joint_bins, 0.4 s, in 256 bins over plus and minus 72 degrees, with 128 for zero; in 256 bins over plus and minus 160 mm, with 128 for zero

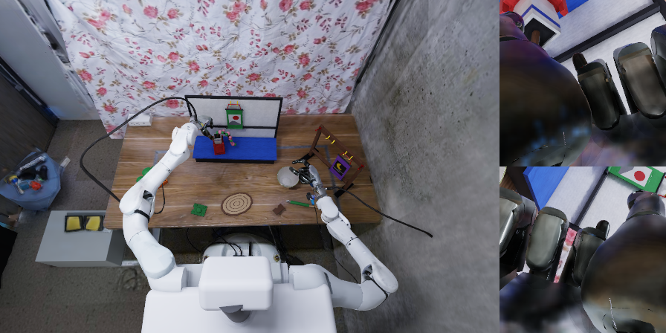R joints -81 -69 -3 -111 54 12 -12, 550 -257 233, 45 89 5, -85 41 33, 31, tips 1 -151 239, 2 -190 240, 9 -149 145, 31 -152 139, 49 -153 126. L joints -10 41 64 -85 21 27 -40, 736 152 246, 0 -21 -98, 98 20 -4, 61, tips -38 138 229, -39 212 227, -17 158 128, 3 162 122, 21 171 111. Camera -80 -21 1379, 48 -2 -88, -2 -100 1

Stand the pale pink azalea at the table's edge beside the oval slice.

124 141 127 122 131 135 120 91 128 128 128 128 128 128 128 128 128 128 128 128 128 128 128 120 119 142 133 141 128 121 166 128 128 128 128 128 128 128 128 128 128 128 128 128 128 128
